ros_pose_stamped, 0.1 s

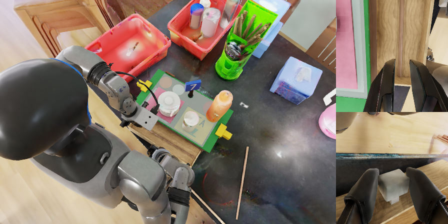R 83 -96 38, 10 45 -89, 14 88 46, 31. L 156 -24 100, 2 -29 -96, -99 11 -6, 15. Camera -4 -202 809, 31 15 -94, 43 -90 -1
right_pose: {position: {x: 0.0832, y: -0.0960, z: 0.0383}, orientation: {x: 0.079, y: 0.968, z: 0.234, w: 0.034}}
right_gripper: {position: 0.0306}
left_pose: {position: {x: 0.1555, y: -0.0243, z: 0.1005}, orientation: {x: 0.655, y: -0.741, z: 0.117, w: 0.088}}
left_gripper: {position: 0.0151}

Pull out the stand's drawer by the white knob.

right_pose: {position: {x: 0.0831, y: -0.0960, z: 0.0383}, orientation: {x: 0.080, y: 0.968, z: 0.235, w: 0.034}}
right_gripper: {position: 0.0116}
left_pose: {position: {x: 0.1572, y: -0.0272, z: 0.1054}, orientation: {x: 0.653, y: -0.743, z: 0.122, w: 0.084}}
left_gripper: {position: 0.0142}
